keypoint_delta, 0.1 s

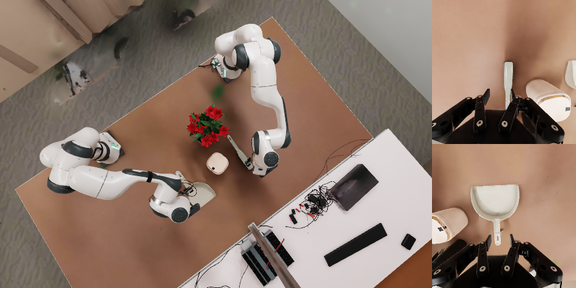R -197 1260 -109, -12 98 17, -81 0 -59, 52. L 221 1288 99, -6 99 10, -80 1 -60, 57. Camera 1472, 0 99 14, 100 0 0

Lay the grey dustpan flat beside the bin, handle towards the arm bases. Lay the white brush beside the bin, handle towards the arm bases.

R501500499495498501503499505 L499496503495499497502500503
